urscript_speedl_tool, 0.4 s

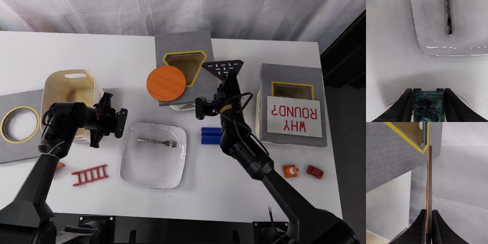R 124 610 308, 5 46 89, -3 -89 46, 5. L -234 702 210, 12 97 21, -25 24 -94, 33. Camera 859, -1 96 29, 100 1 0

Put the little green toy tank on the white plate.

speedl(in_tool([0.000, 0.000, 0.000, 0.00, 0.00, 0.00]), a=5) # right
rq_move(255) # right
speedl(in_tool([0.073, 0.074, 0.053, -0.21, 0.10, 0.16]), a=5) # left
rq_move(255) # left
